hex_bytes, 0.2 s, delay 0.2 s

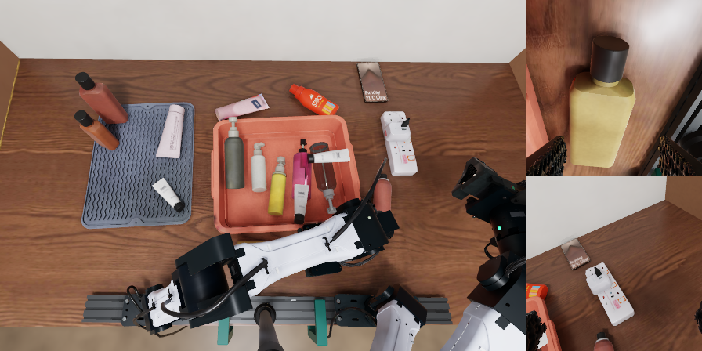R 407 452 175, 31 39 87, 91 14 -39, 93. L 110 686 67, -22 97 -6, 15 -3 -99, 56. Camera 802, 1 93 36, 100 -2 0

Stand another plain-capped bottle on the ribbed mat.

8008008008008008000007E97FA8007F980D7F568B
